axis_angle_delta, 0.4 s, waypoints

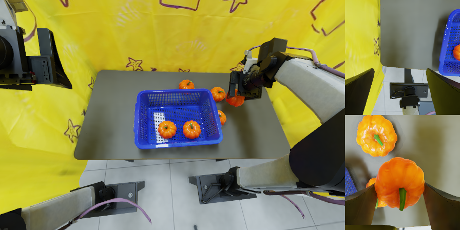R 347 -330 105, 40 -7 -92, -17 -98 1, 72. L 276 275 317, 50 2 -86, 1 -100 -1, 87. Camera 59 7 564, 42 -8 -90, -9 -100 5

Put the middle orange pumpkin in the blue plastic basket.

right position: -0.4 2.3 4.5; rotation: -0.85 0.53 0.03 0.2; gripper: 3.1
left position: 0.0 0.0 0.0; rotation: -0.13 -0.99 0.05 0.1
